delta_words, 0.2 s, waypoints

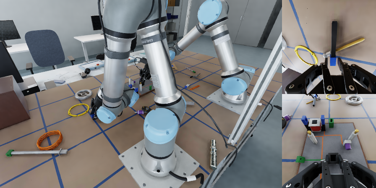R 3 531 1027, -44 82 -37, -64 0 77, 31. L -291 551 625, -51 86 6, 52 37 -77, 35. Camera 579, -1 54 84, 100 1 0

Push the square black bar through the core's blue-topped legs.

R close 31 L right 0 tipaway 0 open 1
